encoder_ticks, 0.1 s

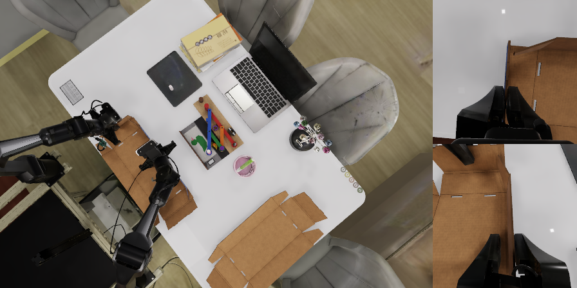R joints 29 129 -99 49 46 -83, 387 76 43, 1 67 -74, 100 -4 -3, 16. L joints -14 99 -59 10 44 -20, 323 240 57, 24 5 -97, -3 -100 -6, 2. Camera 533 -142 1063, 6 7 -100, 77 -64 0
2375,3520,925,2605,2571,1104,16,1889,3180,1382,2160,2554,1816,2

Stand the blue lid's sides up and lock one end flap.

2383,3545,904,2602,2587,1100,14,1890,3176,1382,2154,2546,1818,0
